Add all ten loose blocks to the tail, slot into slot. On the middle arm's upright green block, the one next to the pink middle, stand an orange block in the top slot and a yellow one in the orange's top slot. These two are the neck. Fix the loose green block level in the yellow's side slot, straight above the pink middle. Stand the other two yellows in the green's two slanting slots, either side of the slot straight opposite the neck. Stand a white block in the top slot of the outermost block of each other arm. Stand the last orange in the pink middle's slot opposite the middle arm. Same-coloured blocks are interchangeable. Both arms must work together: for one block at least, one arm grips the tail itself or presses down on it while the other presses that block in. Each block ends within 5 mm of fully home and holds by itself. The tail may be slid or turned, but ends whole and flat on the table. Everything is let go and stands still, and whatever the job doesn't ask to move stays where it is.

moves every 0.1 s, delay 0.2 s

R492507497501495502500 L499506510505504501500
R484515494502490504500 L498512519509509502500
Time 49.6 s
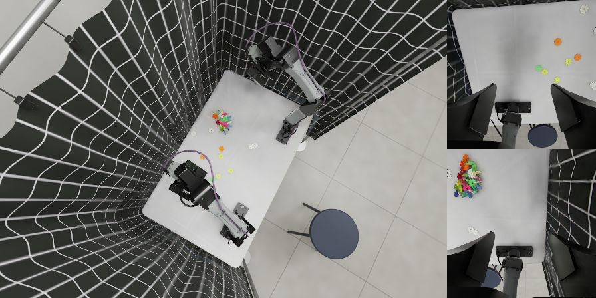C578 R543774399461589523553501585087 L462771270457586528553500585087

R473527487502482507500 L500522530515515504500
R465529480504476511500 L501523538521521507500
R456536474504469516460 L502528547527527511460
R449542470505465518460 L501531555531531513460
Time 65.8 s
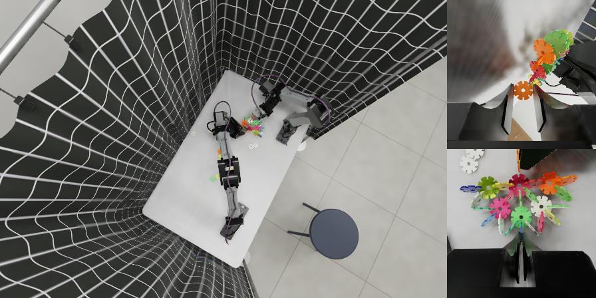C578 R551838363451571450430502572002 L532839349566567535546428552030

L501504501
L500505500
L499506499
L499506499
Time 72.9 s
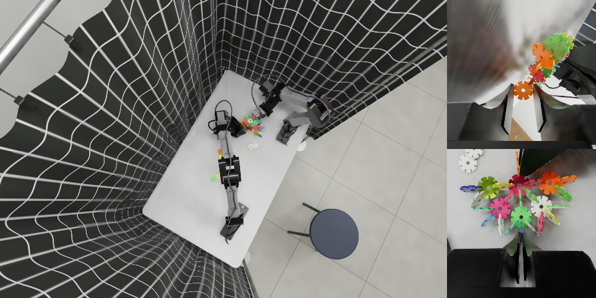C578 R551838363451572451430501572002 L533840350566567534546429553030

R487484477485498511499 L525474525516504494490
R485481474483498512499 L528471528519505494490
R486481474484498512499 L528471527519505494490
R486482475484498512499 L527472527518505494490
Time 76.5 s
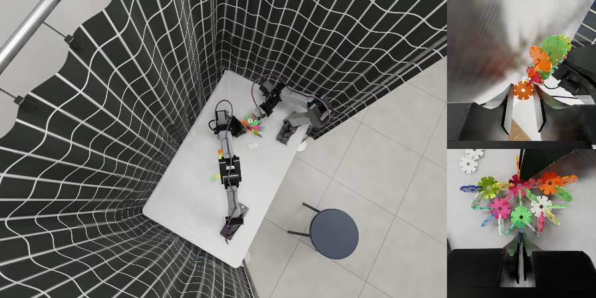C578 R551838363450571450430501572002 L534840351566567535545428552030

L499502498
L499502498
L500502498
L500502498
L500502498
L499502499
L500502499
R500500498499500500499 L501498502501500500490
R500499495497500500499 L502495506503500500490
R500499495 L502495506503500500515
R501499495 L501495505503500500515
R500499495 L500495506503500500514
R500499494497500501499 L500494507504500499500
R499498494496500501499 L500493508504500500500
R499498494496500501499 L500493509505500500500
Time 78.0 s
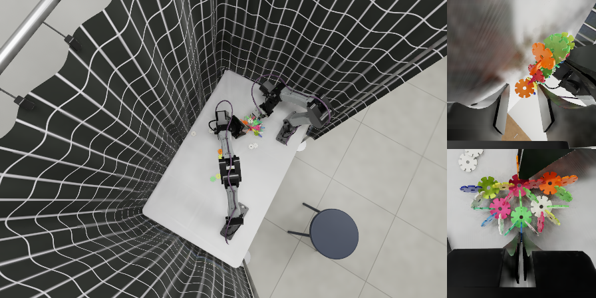C578 R552839364451572451430502572002 L534841350566567534545429554044

R499498494496500501499 L500493509505500500500
R499498494497500501499 L497491506504500499500
R499498495497500501499 L495488503504500499500
R499498495497500501499 L490483500504501500500
R499498497 L487478497504501500500
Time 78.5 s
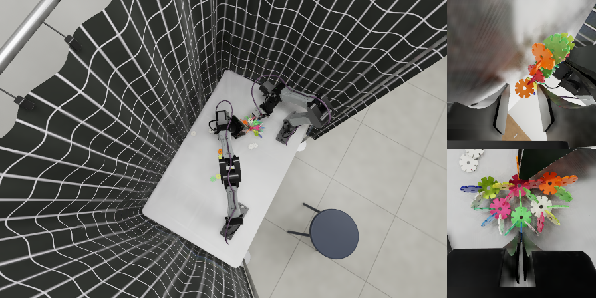C578 R552839363451571450431502572002 L534841350566567534545429554044

R499502498 L483472495507503500500
R500506499 L481466495510504501500
R500509500 L487461493518509503500
R499511501 L496455493525514504500
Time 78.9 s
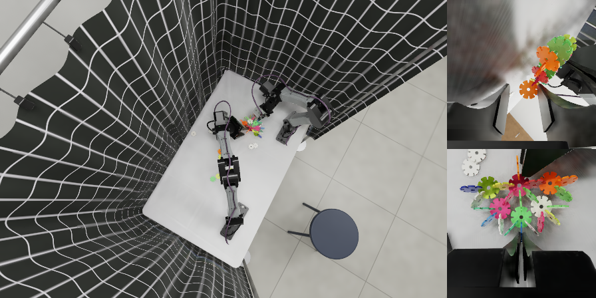C578 R551838362450570449431503572002 L530841348565568533547429552044

R498508502 L506454489532519506500
R498506503 L510457488537522508500
R498504503502499501514 L512464489541523509500
R498503503501499501514 L513468492544524510500
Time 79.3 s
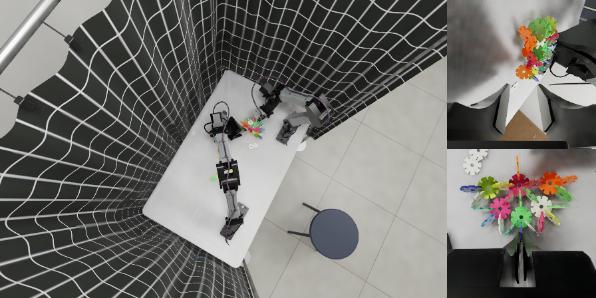C578 R552841361451570448431504572002 L529834343566565537557424531044

R500501504501499501511 L515473494545525511500
R502500504 L515476496546525512500
R505496506 L514477497547524512500
R508493507501498499500 L513477497548524512500
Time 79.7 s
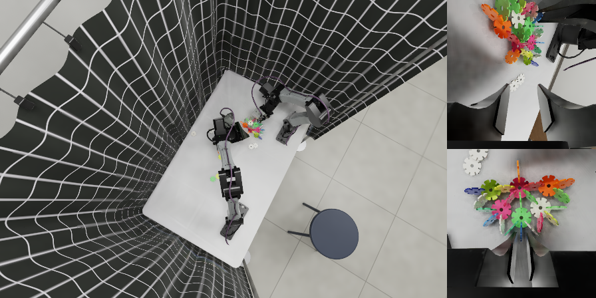C578 R552841361450569448430504572015 L532831337569559542567427493044

R511489510 L513477498549523512500
R512484512 L513477499549523513500
R511480512500499499500 L514481498549522513500
R512477508 L514484498550522514500
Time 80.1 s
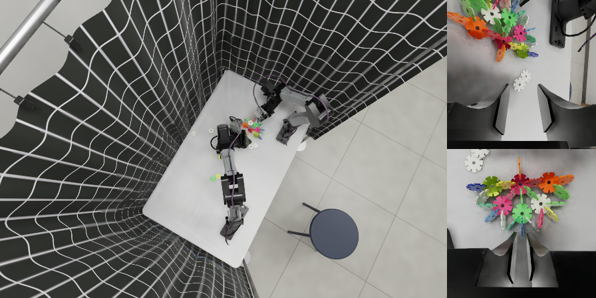C578 R553838363449569448431503572015 L535833332572552546570444455044

R510474506501498497500 L513489499547520512500
R508471506502498497500 L512490501544518511500
R506474506503499497500 L511492504539515509500
R505478506504499497500 L510493504534512508500
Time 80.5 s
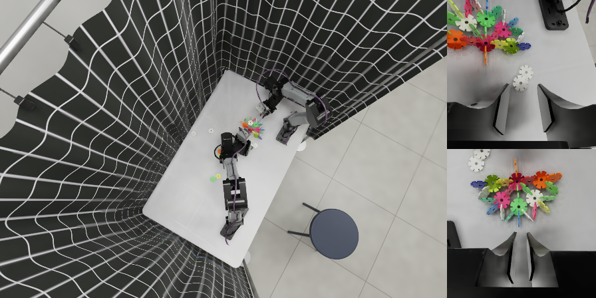C578 R554832366448568448431502572015 L539838326575545548564471428044

R506487504503499497500 L508493505527509505500
R506492504503499496500 L506496505520507503500
R507496504502500496500 L505493507515505501500
R506496505503500496500 L505493506511504500500
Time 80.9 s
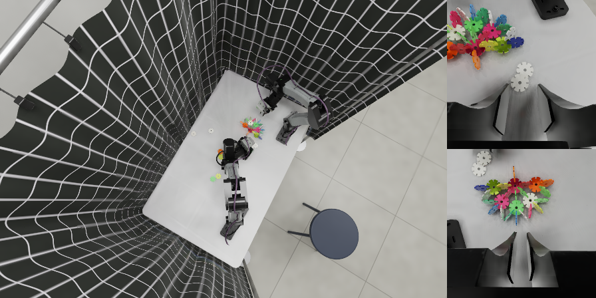C578 R554827367448568449431501572015 L540841325576541551558491419044

R506496505503500497500 L505493504508503499500
R505496505503499497500 L505493502506503499500
R505497504503499497500 L505494501505503499500
R504498503 L505495501505503499500
